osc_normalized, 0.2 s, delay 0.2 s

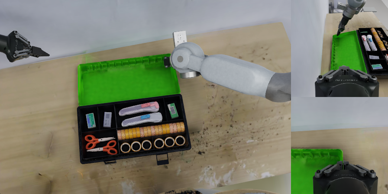R 581 -167 30, 41 -4 -91, -9 -100 1, 3. L 591 256 250, -8 -74 -67, -99 10 0, 0. Camera 86 51 1118, 33 -7 -94, -22 -98 0

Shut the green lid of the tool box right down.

[0.043, -0.004, 0.231, -0.009, -0.137, 0.007, 1.00, 0.000, 0.000, 0.000, 0.000, 0.000, 0.000, 1.00]
